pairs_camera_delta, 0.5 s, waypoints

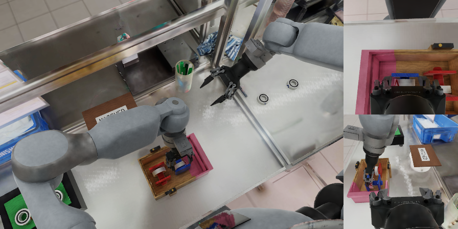R 124 -66 865, -69 56 46, -43 -83 37, 76. L 40 199 928, 15 66 73, -90 40 -18, 62. Camera 988, 0 -40 -91

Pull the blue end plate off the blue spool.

R: position x=+0 y=-1 z=+1 grip=+1 | L: position x=+1 y=-53 z=-105 rotation rx=+1.4 ry=+3.3 rz=+1.8 grip=-17
